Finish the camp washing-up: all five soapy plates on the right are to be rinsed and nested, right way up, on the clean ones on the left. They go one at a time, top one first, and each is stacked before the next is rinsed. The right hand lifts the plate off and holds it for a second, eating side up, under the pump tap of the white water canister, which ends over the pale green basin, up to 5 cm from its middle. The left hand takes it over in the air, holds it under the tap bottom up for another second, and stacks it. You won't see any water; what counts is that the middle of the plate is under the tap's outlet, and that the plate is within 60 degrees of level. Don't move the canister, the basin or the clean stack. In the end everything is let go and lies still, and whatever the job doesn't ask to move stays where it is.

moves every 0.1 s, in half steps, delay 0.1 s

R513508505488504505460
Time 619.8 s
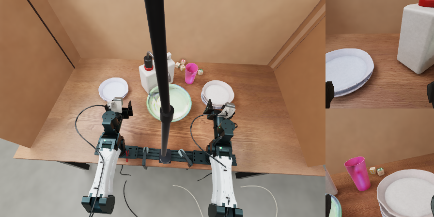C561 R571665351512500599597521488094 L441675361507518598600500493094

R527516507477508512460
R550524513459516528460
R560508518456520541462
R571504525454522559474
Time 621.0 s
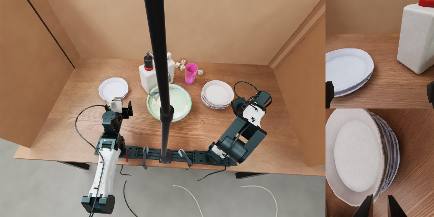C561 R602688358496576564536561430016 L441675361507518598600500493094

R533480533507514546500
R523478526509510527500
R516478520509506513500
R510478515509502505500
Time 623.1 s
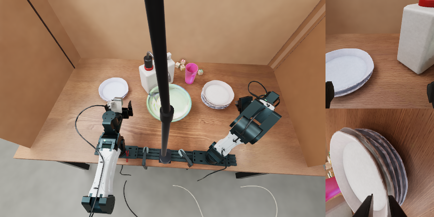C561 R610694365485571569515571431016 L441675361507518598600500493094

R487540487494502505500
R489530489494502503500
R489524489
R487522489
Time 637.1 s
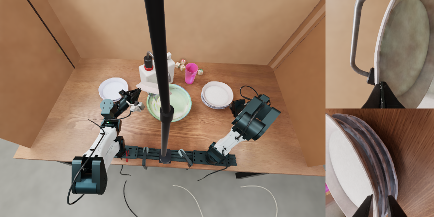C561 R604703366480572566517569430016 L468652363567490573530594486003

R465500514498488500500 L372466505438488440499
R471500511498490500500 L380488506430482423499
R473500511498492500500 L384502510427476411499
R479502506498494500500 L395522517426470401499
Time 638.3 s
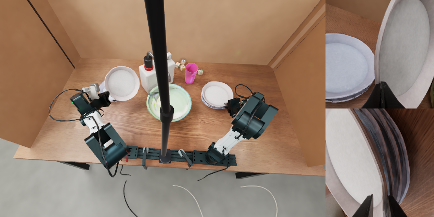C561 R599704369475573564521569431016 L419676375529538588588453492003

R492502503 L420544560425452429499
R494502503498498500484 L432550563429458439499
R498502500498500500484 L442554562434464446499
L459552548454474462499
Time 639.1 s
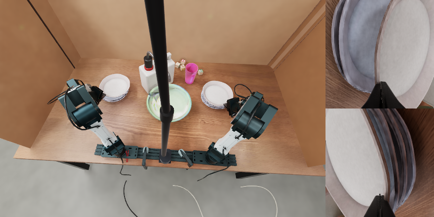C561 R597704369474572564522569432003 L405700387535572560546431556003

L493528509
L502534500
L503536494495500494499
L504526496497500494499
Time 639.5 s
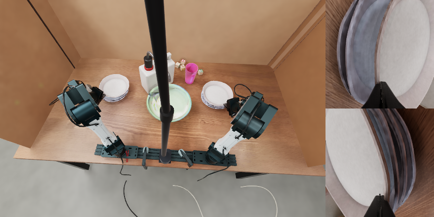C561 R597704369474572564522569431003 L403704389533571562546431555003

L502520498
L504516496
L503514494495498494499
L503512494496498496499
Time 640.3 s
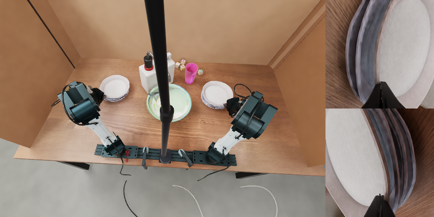C561 R597704369474572564522569431003 L403706389534571562545430555003

L502506496
L502506496
L500504498
hold
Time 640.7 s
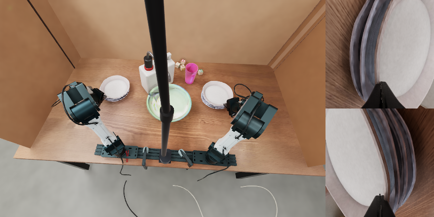C561 R597704369474572564522569431003 L403706389534571561545430556003

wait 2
L490502497
L479502496
L482502498
L482500500
L484498500500500502514
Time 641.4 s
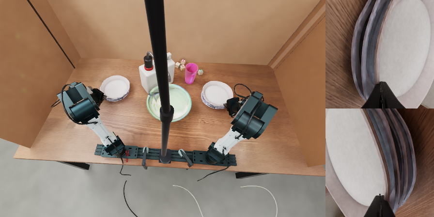C561 R597704369474572564522569431003 L403707389536570561544429555003

L484498500500500502512
L484496502500498504509
L485488508505500508500
L489490507505500506500
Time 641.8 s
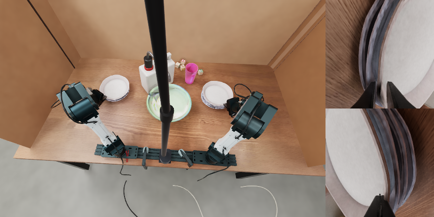C561 R597704369474572564522569431003 L403708388537571560543430557014

L492492505
R502494500 L486494501502498504500
R502488498 L484492500502496502500
R502474498 L473492495502492502508
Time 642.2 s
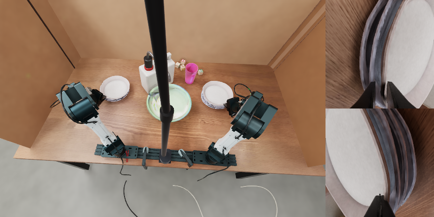C561 R597704369474573564522569431003 L401708388535572560544431557014

R502464496 L467490491502490502508
R502450500 L471468487500488502540
R505438506510496499498 L476446482498488500540
R493420513514494495498 L517422472494486505524
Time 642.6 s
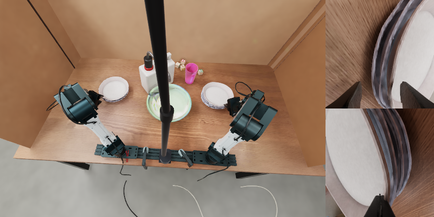C561 R596701367474577559520564426003 L397708384532574560540432562050

R482404518515490492498 L549404467491486509505
R446390524519484486498 L590410457489488511500
R414388527522478482498 L623440447482492506500
R384404522523472486498 L635460440484494504500
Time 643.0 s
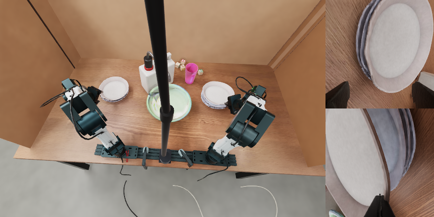C561 R592692365477579556524561424003 L404692379523578558543438566064

R373422515521472492498 L631462441490494503500
R366450506520468500498 L629460441498498504500
R363468498517466506498 L627462441502502502500
R365476494517462508498 L627468441508508499500
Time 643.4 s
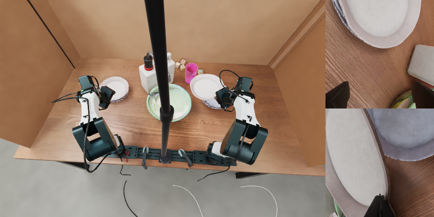C561 R572681367475577559540563434002 L426682370521580557549441564064

R365472494521460508498 L627472441510512495500
R363468480526458503498 L627474439513518491500
R364468469528458499498 L625474439515522488500
R373468459530462499498 L624476437516526482500
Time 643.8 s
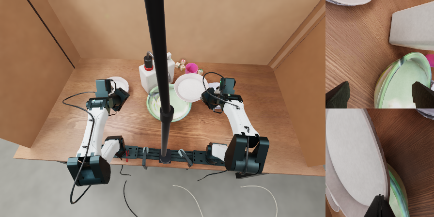C561 R551678365464573558552568448002 L449673362530573562558435548064

R383470456532466499498 L621478440516528478500
R401474458526472503498 L609482449514526477500
R416476462523476506498 L600490454508524475500
R435482472517482508498 L582508472502516480500
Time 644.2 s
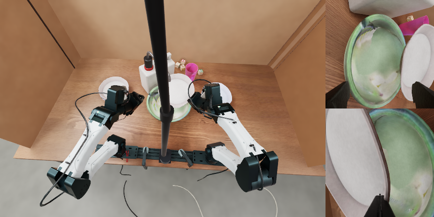C561 R532674358455565561561572469002 L470664353550559563560423524064

R443486478513484509498 L567520485498510484500
R462488486509488507498 L547538503493502491500
R475490490507490507498 L535550513490498497500
R483490496507490505498 L528554515488498501500
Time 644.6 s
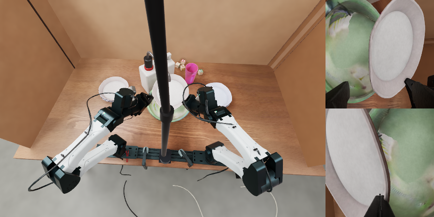C561 R525673355452562562562574474002 L481663353559551562554418516064

R483490496507488505498 L525550514490500501500
R481490494507488505498 L523544508492500499495
R481490494507486505498 L522542504492502499495
R483492492505488506498 L516536496492502499479
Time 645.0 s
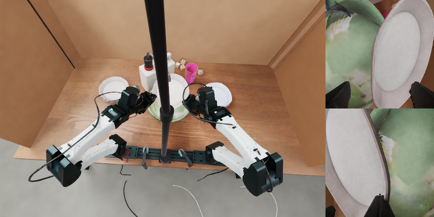C561 R525672355452561563561575474002 L485668358558552562554418518061

R487494493502490504498 L513532493492502501481
R491498495502492502498 L509526489492502499491
R494498497502494500498 L509522489494502499500
L507520487494502499500
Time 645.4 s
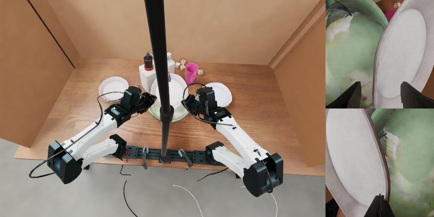C561 R524672354449559562560576477002 L486670359558553562555418519041

L507520487494502499500
L507520487494502499500
L507520485494502499500
L505516489
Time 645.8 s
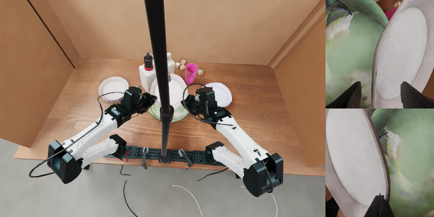C561 R524672354448559562561576478002 L486670358558554561555419519041

L501510494
L502504496
hold
hold
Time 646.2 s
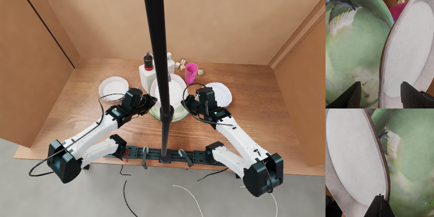C561 R523672354448559562561576478002 L487672357558555560555419521041

hold
hold
L502498504500500500489
L507498505500500500489
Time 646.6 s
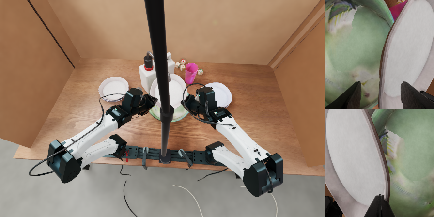C561 R523672354448559562561576478002 L487672357559555560555419521039

L507496505502500500465
L504496504500500500470
L500494504502500500491
L498494504
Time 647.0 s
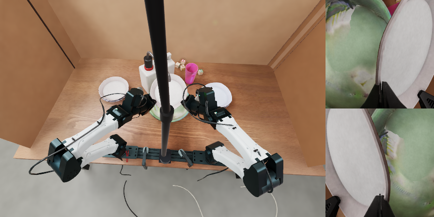C561 R523672354448559562561576479002 L488672357559554560555419519004

L498494504
L498494504
R500500500500500502514 L498494504
R500500500500500502514 L500494502
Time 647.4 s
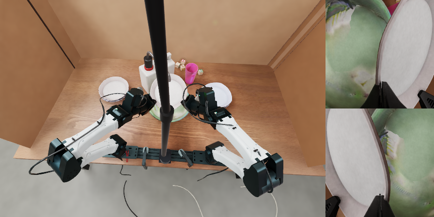C561 R523672354448559562561576479004 L488673357559555559555419519004

R502502500498500500510 L500492502
R500504500 L500490502
R500504500 L500490502
R500504500 L500490502
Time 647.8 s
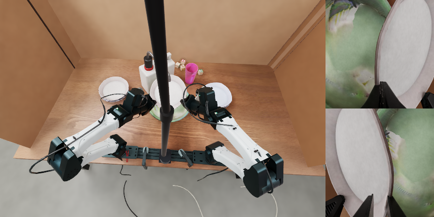C561 R523671354448558562561577479015 L488674358558556559556420522004

R507496491498500500514 L502490502
R514488482498500500514 L502490502
R535470472500504500507 L503496512515510505498
R555452470502506500500 L504502522529520509498
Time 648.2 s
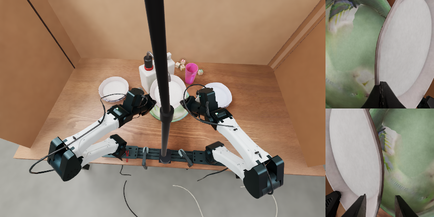C561 R525672351448561560561575476029 L488673358559555559555419521004

R587454485498518498500 L503522530549534525498
R606462499496528496500 L497558528559544542498
R618492512488536497486 L490576523570552559498
R621510522486538499486 L488584517579554570498
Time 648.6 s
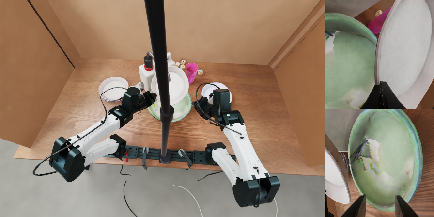C561 R542670348459567562556572460026 L488669366563538568560421489004

R621524528484538502493 L489578509586554580498
R622534530484536504500 L490568503591554585498
R621536528486532505500 L493552495593548585498
R622534530490528505500 L499536488595546585498
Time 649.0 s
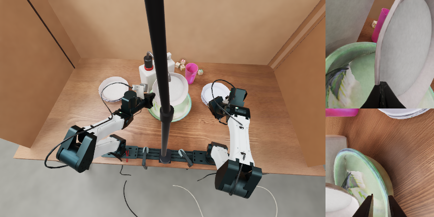C561 R563677351475575562540566436016 L487675372566527570574461445004

R624534534497524506500 L506510479599542580498
R624538534501522506500 L509492473602538578498
R622540534505518506500 L513476465606532574498
R620544534507514505500 L512470461606526572498
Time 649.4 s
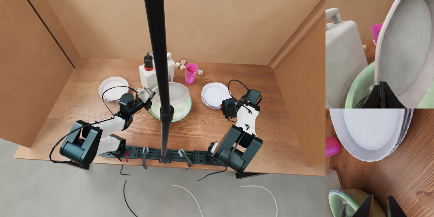C561 R585687355482578560522562425016 L488670370571513569566523428004

R614546533511510505500 L510462457608518572498
R606546532514506503500 L511456453610514569498
R577546530514502501500 L509466453601508564498
R555548529512500501500 L511476453591506561498
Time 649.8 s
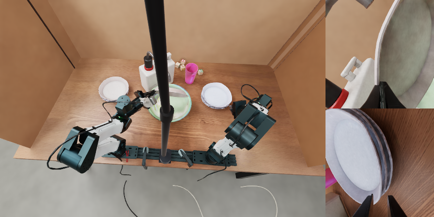C561 R603698360484576563513565425016 L489658365574496567546576454004

R528540523508498499500 L510492459574502553498
R516534517 L509498465561500544498
R507518509 L508516475535500533498
R500514502 L506524483518502522498
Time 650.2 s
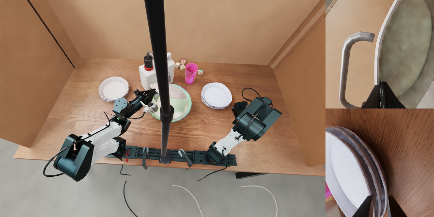C561 R609705363485573567514568428016 L490652360576486564526596490004

R498508498 L507530487505504514498
R498508498 L507532489499504510498
R498508498 L505532489497504508498
R498508498 L505532489495504507498
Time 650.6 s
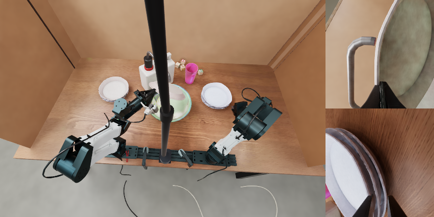C561 R609705364485573567514568428016 L491652359576486564521598497004

R498506498 L505526491494504505498
R498504498 L503516494
R498504498 L502508498
R498504498 L502506498
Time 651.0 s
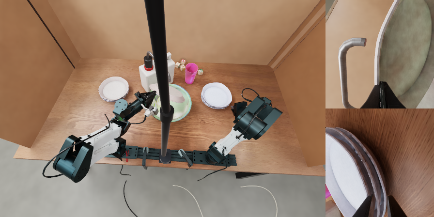C561 R609706364485573567514569429016 L491655358577488563519598495004

R500504498
hold
hold
hold
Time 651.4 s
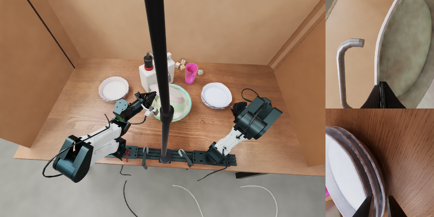C561 R608706364484573567514568428016 L491655358577489563519598494004

hold
R488500505500496500500
R479500512500492500500
R468500517500488500500 L480492502498498498498
R460500520500486502500 L458484504494494497498
R460500520500486502500 L422464506493486493498
R464500518500488500500 L398448506493478491498
R465500516500488500500 L382434502493470487498
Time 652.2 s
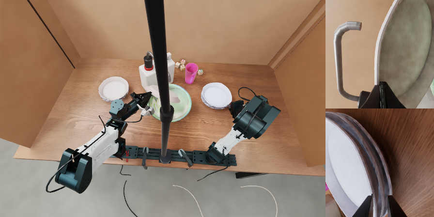C561 R604706366480573566518569429016 L483657359573495569518598488003

R465500516500488500500 L377418498493464487498
R471500513500490500500 L373418499486456479498
R475500511500492500500 L371428501477450474498
R481502508500494500500 L374456509462448458498
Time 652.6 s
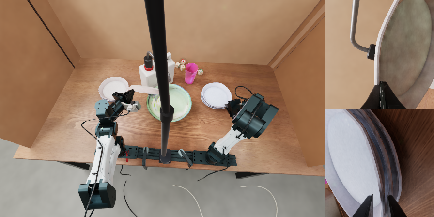C561 R600706368477573565521569430016 L460652361551502586528594481003

R482504506 L377476516452446445498
R486504505498496502500 L390498525445450431498
R488506503 L397512531442450421498
R490504503 L405522532443450415498
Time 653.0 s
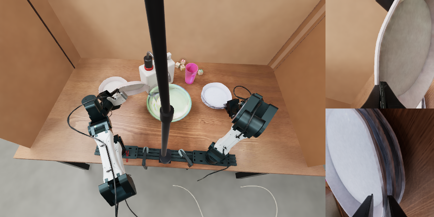C561 R598707369476573564522569431016 L440655365526523594560572466003

R490502503 L407522534445448415498
R490500505 L411526533449444413498
R490500503 L413526535451442412498
R490500503 L419526534453440410498
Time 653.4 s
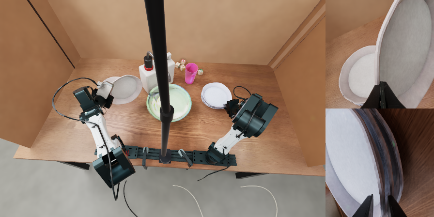C561 R598707368475573564522568430016 L426666370519548586592523468003

R490500503 L423524538455438408498
R492500503498498502484 L430526539455434408498
R496500502498500502484 L432522543457432410498
L435526549457430412498
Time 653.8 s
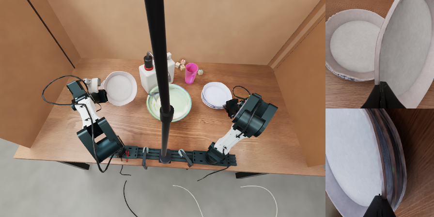C561 R597707369474573564523569431003 L415677376522565573595469499003

L437530551457428412498
L445536548462432417498
L450536547464436425498
L462534538474448442498
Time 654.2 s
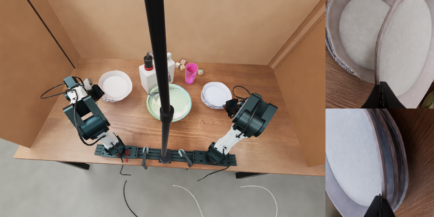C561 R597707369474572564523569431003 L407688382530573562568438540003

L469532533483458455498
L474526525493472473498
L478522520500482484498
L481520514505490491498
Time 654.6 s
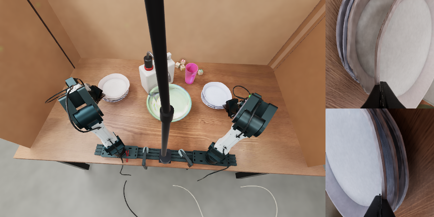C561 R597707369474572564522569431003 L405697385534574558545433559003

L487526507505494493498
L494532499501494492498
L496530496499496492498
L494520497501496494498
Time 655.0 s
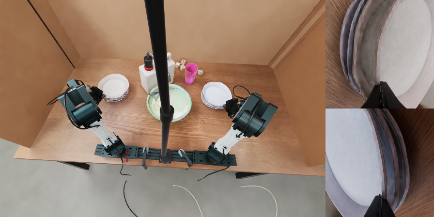C561 R597707369474572564522569431003 L404701387533573560543432559003

L492514499502496496498
L492508499502496496498
L492506499502496496498
L492506499502496496498
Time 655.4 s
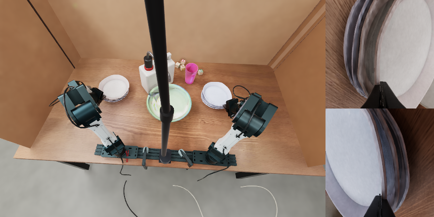C561 R597707369474572564522569431003 L404703387533573560543432559003

L492506499501496494498
L492504499501496494498
L492504499
L492502499
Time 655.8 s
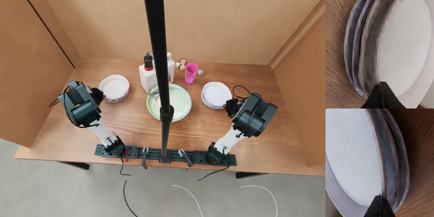C561 R597707369474572564522569431003 L403703387534572560542431559003

L494502499
hold
hold
hold
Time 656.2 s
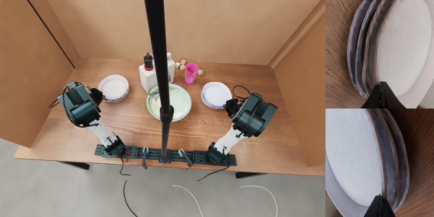C561 R597707369474572564522569431003 L403704387534572561540430559003

hold
L500500500500500502514
L500500500500500502512
L500500500498500502508
hold
